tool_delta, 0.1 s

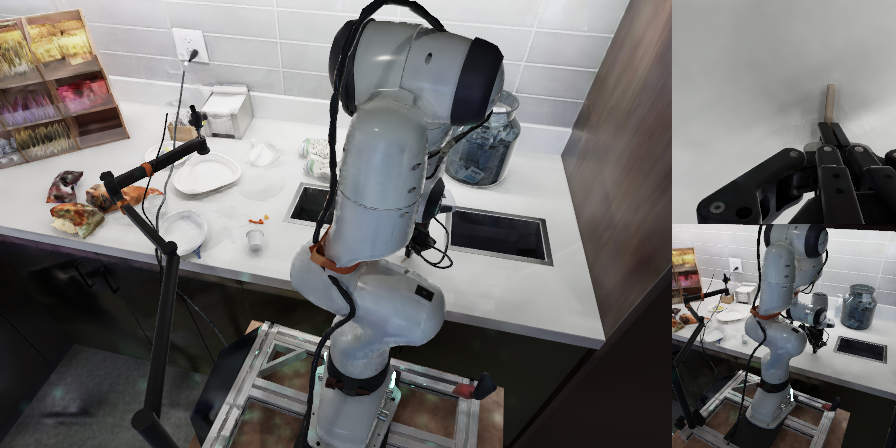R 198 864 759, 0 100 1, -76 0 65, 4. Camera 877, 0 71 71, 100 0 0

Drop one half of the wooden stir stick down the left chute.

R501501487500500500496
